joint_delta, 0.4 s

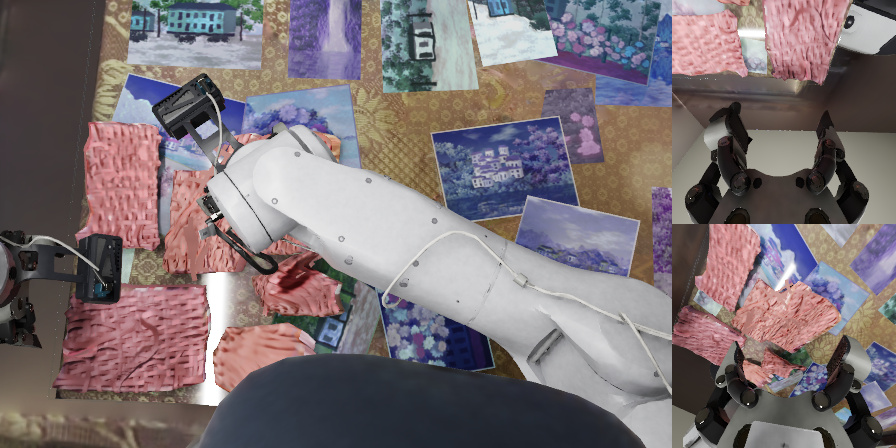R joints -18 -96 7 -73 -31 30 70, 403 179 143, 26 29 -92, 75 -67 1, 119. L joints 3 9 14 -132 34 -39 -62, 215 377 155, 0 0 -100, -97 -22 0, 93. Camera 179 28 1029, 21 4 -98, 20 -98 0

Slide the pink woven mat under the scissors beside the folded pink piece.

done
